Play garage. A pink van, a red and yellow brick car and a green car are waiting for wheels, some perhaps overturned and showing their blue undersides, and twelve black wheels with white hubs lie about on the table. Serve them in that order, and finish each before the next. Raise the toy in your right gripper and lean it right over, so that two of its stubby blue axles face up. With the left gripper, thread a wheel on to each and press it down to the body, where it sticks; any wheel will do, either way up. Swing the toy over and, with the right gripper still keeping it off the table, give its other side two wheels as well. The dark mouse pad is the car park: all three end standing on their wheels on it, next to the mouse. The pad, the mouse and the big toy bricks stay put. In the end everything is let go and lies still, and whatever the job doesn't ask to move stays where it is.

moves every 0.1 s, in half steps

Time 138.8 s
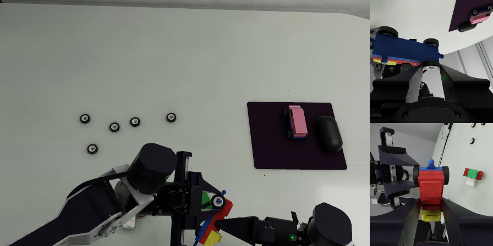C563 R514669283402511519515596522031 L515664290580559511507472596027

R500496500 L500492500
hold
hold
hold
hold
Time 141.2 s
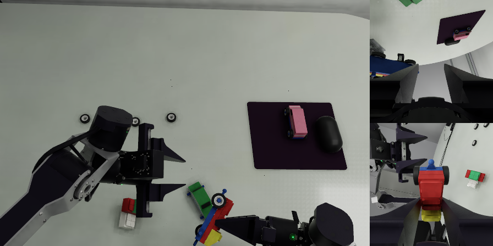C563 R514668283402509519514596524031 L498664305575564516500476597044

R500506498 L498526574494484500500
R500506500 L499520556494488498500
R500504500 L497524556494488498500
R500504500 L497528562496486500500
R500504498 L498534572494482500500
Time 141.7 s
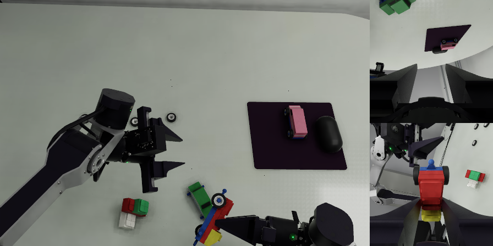C563 R514668283402509519514596524031 L497670319573566520489481598046

R500506500 L499526552494486500500
R500506500 L495528552496488500500
R500506500 L491532559496486498500
R500506500 L488540569494482500500
R500506500 L491532551496488500500
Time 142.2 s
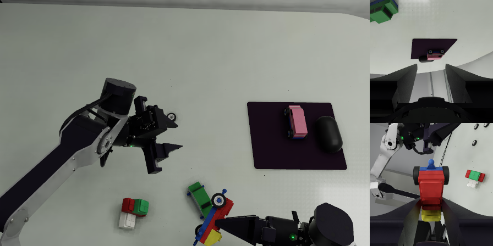C563 R514668283402509519514596524031 L495679331569568525478486597046

R500504500 L491532549496488500500
R500504500 L487536555496486498500
R500504500 L481544565494482498500
R500506500 L484534547496488500500
R500506500 L484536545496488500500
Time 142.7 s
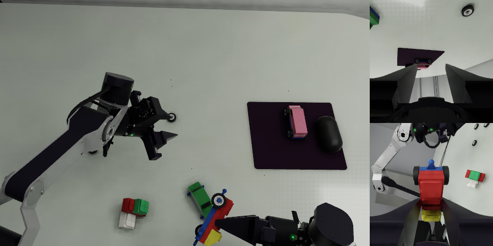C563 R514668283402509519514596524031 L492688341566570529468491594046

R500504500 L483540551496486498500
R500504500 L475548559496482498500
R500504500 L480538543496488500500
R500504500 L480540539496488500500
R500504500 L480544545496486498500
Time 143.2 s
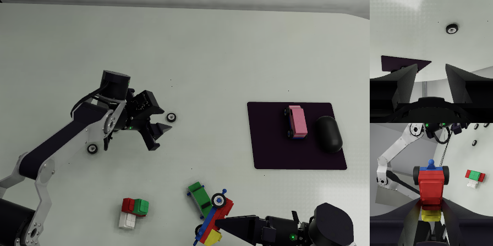C563 R514668283402509519514596524031 L488697350563571532459494591046

L475552549496486498500
L480542537496488500500
L489536529498492500500
L499530522
L503530520502496498500
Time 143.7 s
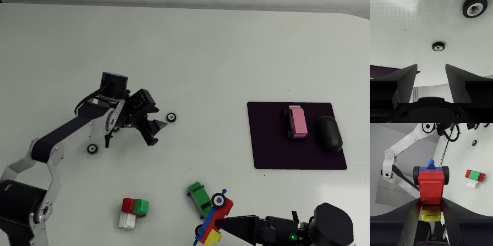C563 R514668283402510519514596524031 L484708358560572535452497588046

L501526516
L501520512500496498500
L501516510
L501512512
L501510512
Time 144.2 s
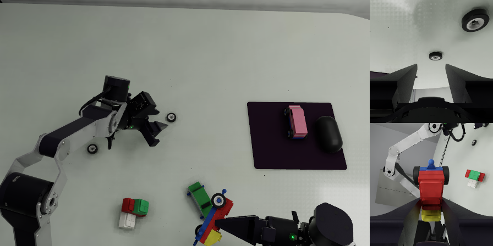C563 R514668283402510519514596523031 L484714359559573535451498587046

L503508512
L503508512502498498500
L503502510
L502498508
L502492508
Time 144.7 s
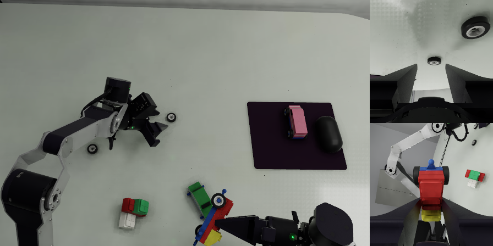C563 R514668283402510519514596523031 L484716360559573535450499587046

L502492508
L502492508
L502492506
L502492506
L502492506
L502492506
L502492506
L500492504
L500494504
L500496502
L500496502
L500496502
L502496502
L500496502
L500496502
L500496502
L500496502
L500496502
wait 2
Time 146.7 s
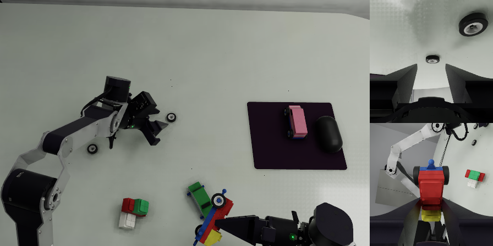C563 R514668283402510519514596523031 L484715361559572536450498586046

L517516509
L533532520
L537540520
L535540510
L522528507
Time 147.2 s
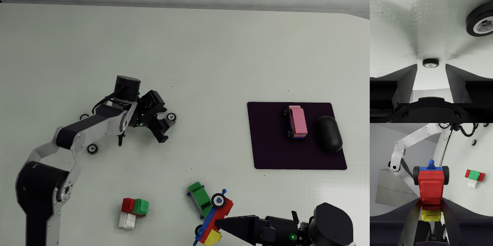C563 R514668283402510519514596523031 L489720365559572537449498586046

L516518505
L508510502500500502468
L506506500500500502468
L504504498500500500480
L504504496500500500488
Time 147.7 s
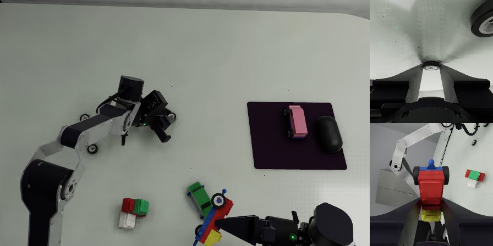C563 R514668283402510519514596523031 L491721366559572537449497586027

L504504496500500500488
L502504496498500500488
L506458492500502500490
L509412485500504500490
L520380469506510500490
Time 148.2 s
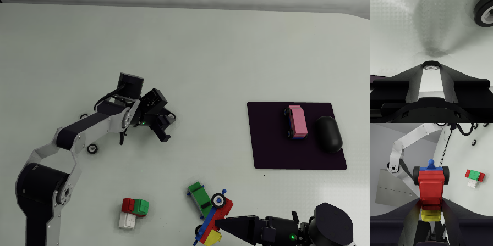C563 R514668283402510519514596523031 L491715363558573535449500586027

L532370456514516497490
L526416463510512497490
L515460479506506498490
L503498490
L500508492
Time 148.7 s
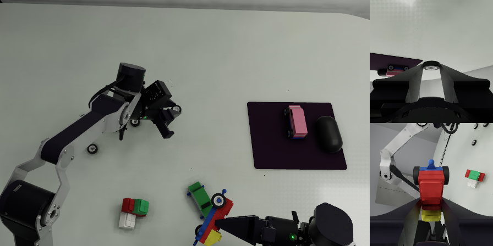C563 R514668283402510519514596523031 L495700359561570536454495589027

L502504494
L502504494
L502504496
L502504496
L502504496
L502502496
L502502496
L502502496
L502504496
L500504496
L500504498
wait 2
L510466467502510500490
L521432437506516500490
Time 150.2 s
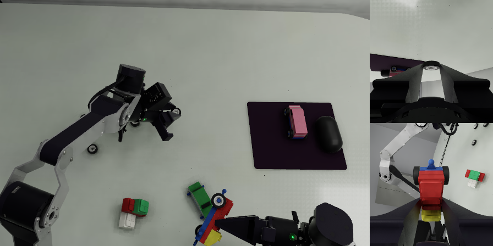C563 R514668283402510519514596523031 L495699356562571534456495590027

L528406414510520499490
L529398408514522497490
L521406401512522497490
L515412397512522497490
L508418393512522495490
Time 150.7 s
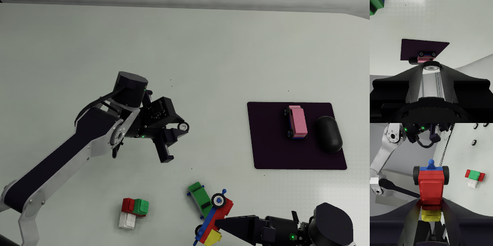C563 R514668283402510519514596523031 L499679335568568528472488595027

L504422390512522495490
L499436400510520497490
L495448414510518497490
L494456422510514497490
L495472446506510498490
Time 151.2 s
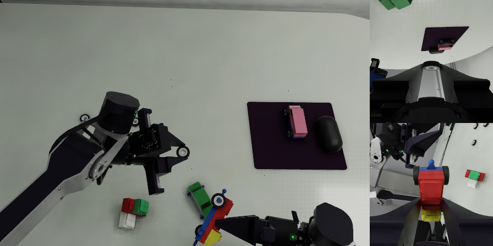C563 R514668283402510519514596523031 L499668316572566523484483597027

L493474446506510498490
L491474436506512498490
L488472423506516498490
L493476444506512498490
L489480445508510498490
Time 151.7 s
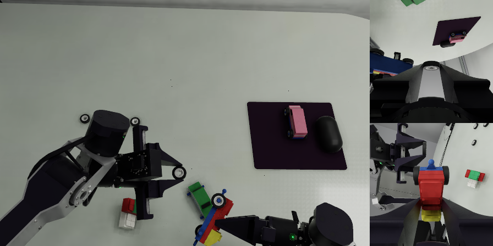C563 R514668283402510519514596523031 L497663302575564519493479598027

L485482435508514498490
L480480421508516498490
L487482447506510498490
L501490444506510498490
L510496433506512498490
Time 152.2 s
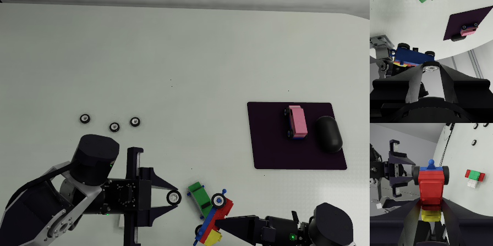C563 R514668283402510519514596523031 L494660289577562514502475597027

L514500423506514498490
L509498447506510498490
L520504467504506498490
L529510478
L531514476
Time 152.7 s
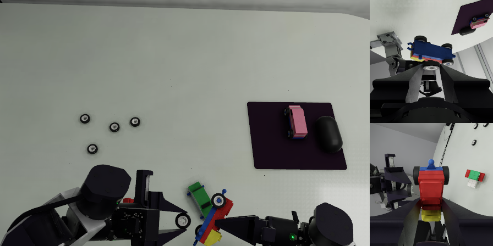C563 R514668283402510519514596523031 L499660279579560513506472596027

L525514479
L521512483
L517512487
L515510489
L516510491
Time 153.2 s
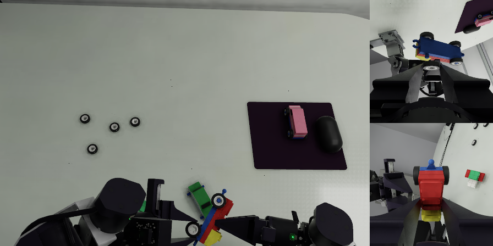C563 R514668283402510519514596523031 L503662276579560512507472596027

L516510491
L514510491
L508510494
L504506496
L502504500
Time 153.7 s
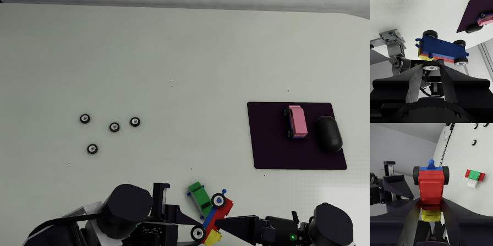C563 R514668283402510519514596523031 L505663275579560512507472596027

L502504500
L502504500
hold
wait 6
L500502500
L502506500
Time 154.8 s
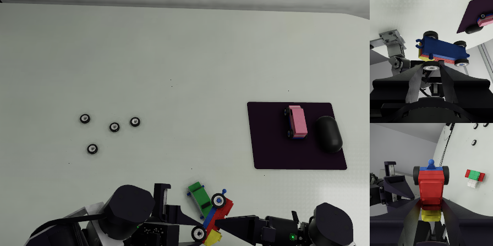C563 R514668283402510519514596523031 L505664275579560512507472596027

L502512502
L502520504
L498524506
L494526506
L492524508
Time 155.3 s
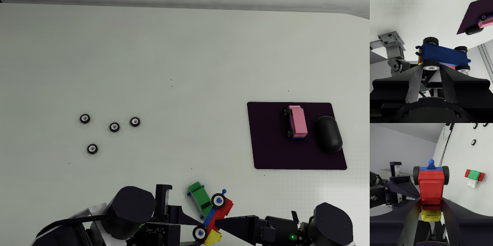C563 R514668283402510519514596523031 L506667276580559512507472596027

L492520506
L492514504
L492512502
L496500500
L500490498
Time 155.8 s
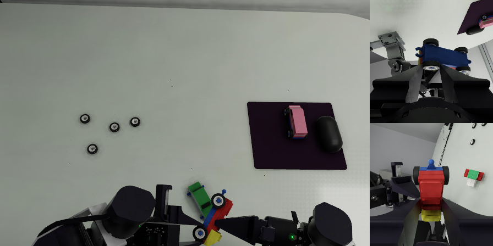C563 R514669283402510519515596522031 L506668276580559511507472596027

L500490498
L500496498
hold
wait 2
L496504502
L496508504
